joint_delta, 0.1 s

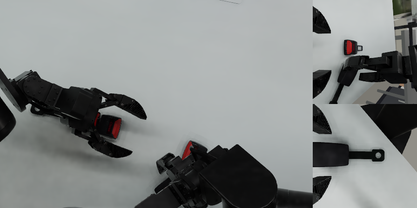R joints -38 -36 103 -114 34 39 58, 138 -39 36, -15 14 -98, 68 74 0, 79. L joints -1 38 -37 -79 -1 -21 -59, 227 70 76, -15 -84 -53, -98 18 0, 71. Camera 160 9 970, 15 3 -99, 21 -98 0

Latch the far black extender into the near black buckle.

R505504498519490485486487 L500500500500500500500501
